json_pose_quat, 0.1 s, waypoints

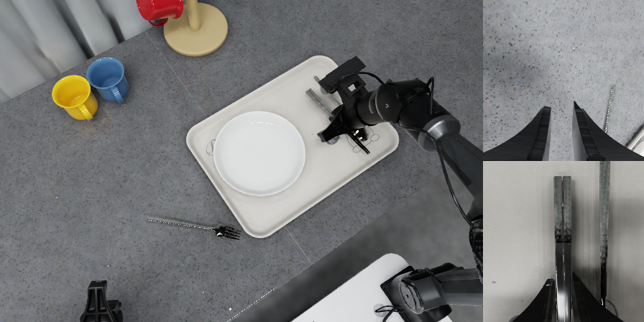R 352 -378 24, 41 -1 -91, 4 -100 3, 11. L 263 164 114, 48 -17 -86, 71 -50 50, 18. Camera 150 0 746, 30 -21 -93, -56 -83 0
{"right": {"position": [0.352, -0.378, 0.024], "rotation": [0.011, 0.977, 0.022, 0.210], "gripper": 0.011}, "left": {"position": [0.263, 0.164, 0.114], "rotation": [0.198, 0.848, 0.458, 0.177], "gripper": 0.018}}

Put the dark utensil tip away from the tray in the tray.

{"right": {"position": [0.362, -0.373, 0.017], "rotation": [-0.011, 0.975, -0.004, 0.224], "gripper": 0.026}, "left": {"position": [0.264, 0.164, 0.114], "rotation": [0.199, 0.852, 0.453, 0.172], "gripper": 0.019}}
